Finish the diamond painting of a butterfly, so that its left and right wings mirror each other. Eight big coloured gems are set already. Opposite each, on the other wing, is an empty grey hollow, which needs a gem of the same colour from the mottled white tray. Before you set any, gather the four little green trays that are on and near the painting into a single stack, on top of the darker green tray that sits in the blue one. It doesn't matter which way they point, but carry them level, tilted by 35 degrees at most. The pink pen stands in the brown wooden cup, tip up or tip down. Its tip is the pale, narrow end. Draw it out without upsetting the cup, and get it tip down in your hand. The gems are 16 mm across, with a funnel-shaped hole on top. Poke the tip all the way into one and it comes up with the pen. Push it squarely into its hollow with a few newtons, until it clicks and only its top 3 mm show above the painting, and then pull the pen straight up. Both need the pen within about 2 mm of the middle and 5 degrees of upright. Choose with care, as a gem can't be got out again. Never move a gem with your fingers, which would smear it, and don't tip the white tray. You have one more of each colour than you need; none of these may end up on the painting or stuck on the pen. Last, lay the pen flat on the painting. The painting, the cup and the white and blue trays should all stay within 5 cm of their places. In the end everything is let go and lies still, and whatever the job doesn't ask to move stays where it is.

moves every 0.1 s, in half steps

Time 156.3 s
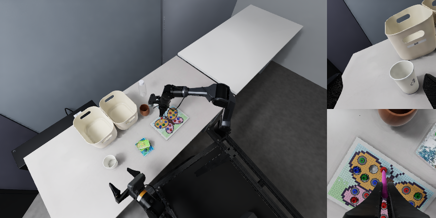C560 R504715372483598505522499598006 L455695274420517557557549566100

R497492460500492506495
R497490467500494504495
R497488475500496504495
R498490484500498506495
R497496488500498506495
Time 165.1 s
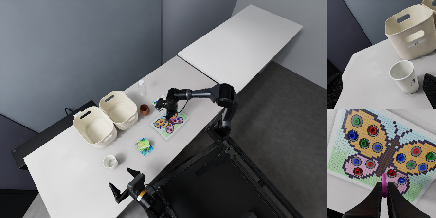C560 R519720367502600500537500593007 L455695274420517557557549566100

R433562527
R437576525
R450588520
R460596518
R473592513
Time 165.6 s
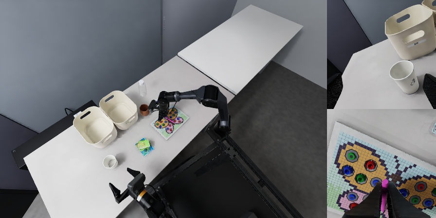C560 R508733371502600500537499593007 L455695274420517557557549566100

R480586510
R490558506
R495536504
R497522503
R499518503
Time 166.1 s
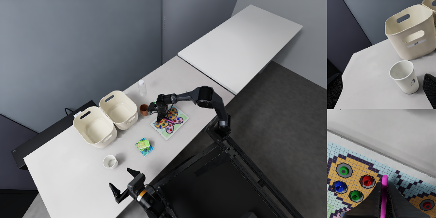C560 R506741372502600500537499593007 L455695274420517557557549566100

R499518503501498502514
R501514502501498502505
R504508500
R506504498
R504502499
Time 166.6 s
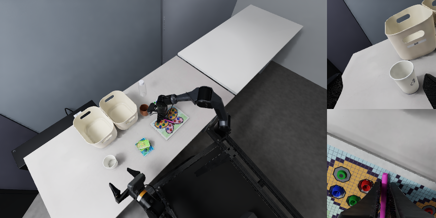C560 R506742373501600500536499593012 L455695274420517557557549566100

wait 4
R502488499500500500504
R502476499
R502434499499500498515
R502394499500500500513
R498362501503500507518
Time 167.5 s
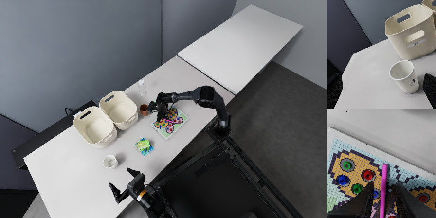C560 R506734372502600500536499593031 L455695274420517557557549566100

R496354501503500514513
R499398503502500510506
R501444502
R501474502
R500482500
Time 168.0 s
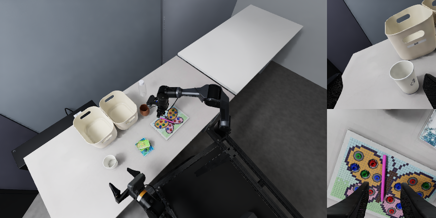C560 R506721373498600501536500593040 L455695274420517557557549566100

R498484501
R496482501
R498484501
R497488499
R499494498
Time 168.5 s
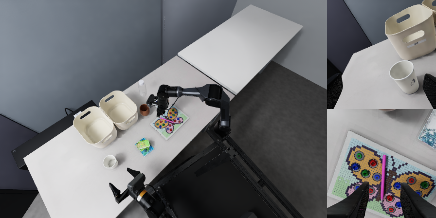C560 R506719373497600501536500593040 L455695274420517557557549566100

hold
hold
hold
hold
hold
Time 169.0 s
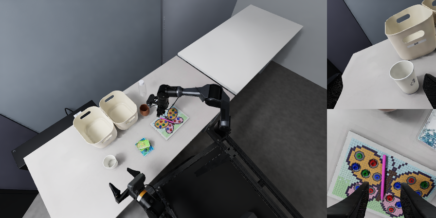C560 R506718373497600501536500593040 L455695274420517557557549566100

hold
hold
hold
hold
hold
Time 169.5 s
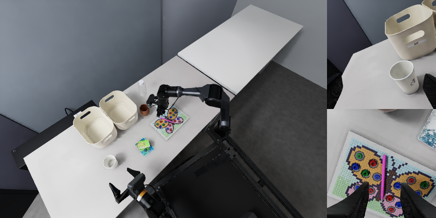C560 R506718373497600501536500593040 L455695274420517557557549566100

hold
hold
hold
hold
hold
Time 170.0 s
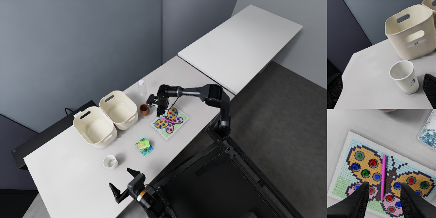C560 R506718373497600501536500593040 L455695274420517557557549566100

done
